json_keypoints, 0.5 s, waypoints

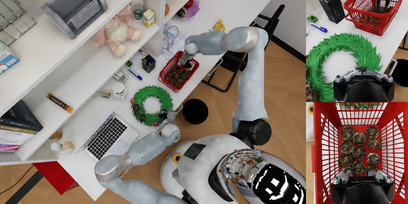R 452 -428 33, -1 9 -100, 100 6 0, 32. L 360 -135 39, 47 -40 -79, -78 -61 -15, 0. Camera 223 118 1227, 18 -20 -96, -73 -68 0
{"right": {"points": [453.2, -439.7, 152.4, 426.7, -429.8, 33.0, 478.2, -426.9, 33.0]}, "left": {"points": [303.9, -87.8, 133.5, 352.4, -141.4, 37.2, 368.0, -129.2, 40.3]}}

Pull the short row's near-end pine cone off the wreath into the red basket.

{"right": {"points": [457.3, -437.4, 153.9, 427.9, -427.6, 34.4, 485.6, -424.3, 34.5]}, "left": {"points": [305.8, -88.0, 134.6, 354.4, -141.6, 38.3, 370.0, -129.4, 41.5]}}
